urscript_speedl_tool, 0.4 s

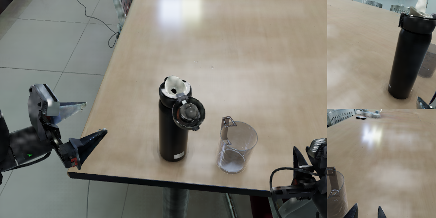R 253 453 297, -8 20 98, 100 -2 8, 18. L -145 454 376, 81 12 58, 59 -7 -81, 88. Camera 599, 0 75 67, 100 0 0

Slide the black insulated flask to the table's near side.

speedl(in_tool([0.014, -0.022, 0.025, 0.14, -0.03, 0.02]), a=5) # right
rq_move(255) # right
speedl(in_tool([-0.038, 0.048, 0.104, -0.60, 0.01, 0.08]), a=5) # left
rq_move(2) # left
